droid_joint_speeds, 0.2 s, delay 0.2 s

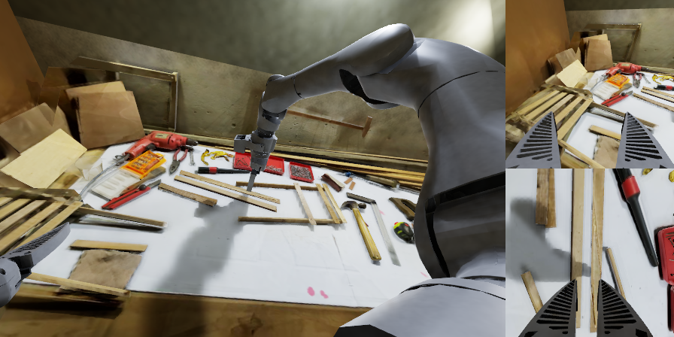R joints 63 -30 -152 -72 76 -39 42, 566 -329 65, 0 0 -100, 84 -54 0, 36. L joints 104 21 -22 -175 -55 56 36, 381 239 208, 87 0 -50, 0 -100 0, 119. Base. Head -26 41. Camera 51 -1 617, 67 -42 -61, -37 -90 21

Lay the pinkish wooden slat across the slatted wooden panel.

[-0.01, 0.04, 0.05, 0.02, 0.01, -0.06, 0.00, 0.69, 0.00, 0.00, 0.00, 0.00, 0.00, 0.00, 0.00, 0.01, 0.000, 0.000, 0.00, 0.00, 0.00]
